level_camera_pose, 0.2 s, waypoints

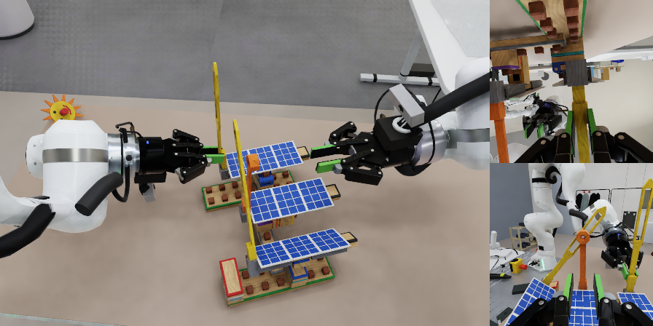R 137 507 425, -97 -1 -23, -23 -2 97, 30. L -61 593 511, 93 28 26, -27 0 96, 19. Camera 738, 0 77 64, 100 0 0
R534627356403499477477498597030 L485648378593528526473500596019

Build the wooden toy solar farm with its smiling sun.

R534627356403499477477497597031 L485651378593527526473500596000
